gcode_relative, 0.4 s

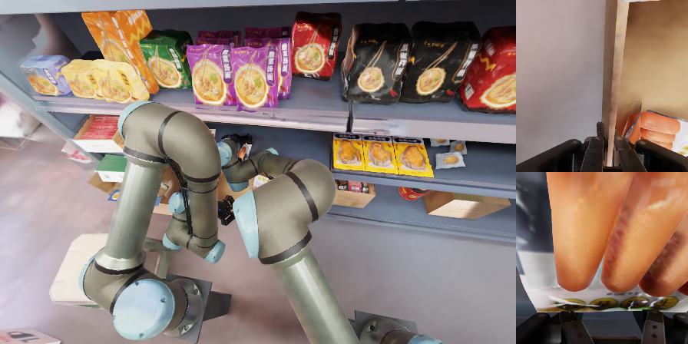R 709 258 14, 81 3 -59, -4 100 0, 60. L 376 219 -117, 29 -50 -81, 94 0 34, 7. Camera 71 0 761, 51 16 -85, 17 -98 -9

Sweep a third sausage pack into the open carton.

T1 G91 G1 X-22.1 Y2.9 Z0.0 A0.0 B0.0 C0.0 S59.2
T2 G91 G1 X0.0 Y0.0 Z0.0 A0.0 B0.0 C0.0 S0.1
